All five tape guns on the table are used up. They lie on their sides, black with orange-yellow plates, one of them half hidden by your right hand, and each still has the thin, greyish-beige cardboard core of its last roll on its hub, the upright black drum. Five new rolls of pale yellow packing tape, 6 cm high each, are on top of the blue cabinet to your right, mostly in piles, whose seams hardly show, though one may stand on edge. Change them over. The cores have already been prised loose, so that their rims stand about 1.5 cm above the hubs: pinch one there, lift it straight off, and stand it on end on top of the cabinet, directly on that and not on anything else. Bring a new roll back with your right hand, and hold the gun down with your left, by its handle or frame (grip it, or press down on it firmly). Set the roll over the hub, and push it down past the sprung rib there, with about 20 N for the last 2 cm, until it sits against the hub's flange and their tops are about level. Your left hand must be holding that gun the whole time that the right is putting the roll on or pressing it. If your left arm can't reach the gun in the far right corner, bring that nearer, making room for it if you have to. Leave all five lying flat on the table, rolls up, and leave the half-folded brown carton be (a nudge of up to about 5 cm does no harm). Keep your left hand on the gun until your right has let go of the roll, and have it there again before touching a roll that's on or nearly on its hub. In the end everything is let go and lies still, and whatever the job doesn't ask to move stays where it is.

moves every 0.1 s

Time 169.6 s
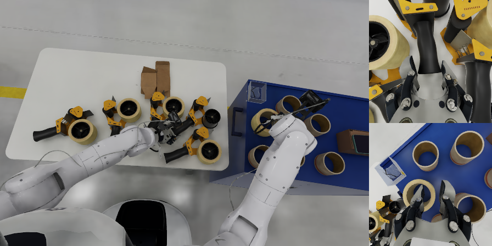C571 R611677315548575546566505425036e549661221 L506727322567565536546502411055e407654255

R494504493501499500500
R494503494e504499486
R495503495500499500500e507497486
R496503495
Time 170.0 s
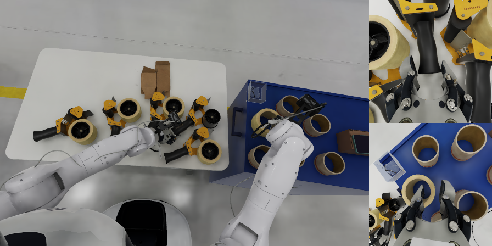C571 R609678312547575547567505426036e549661217 L506727322567565536546502411055e407654255

R495503495500499500500
R496502497
R499501499e504497494
Re505496495
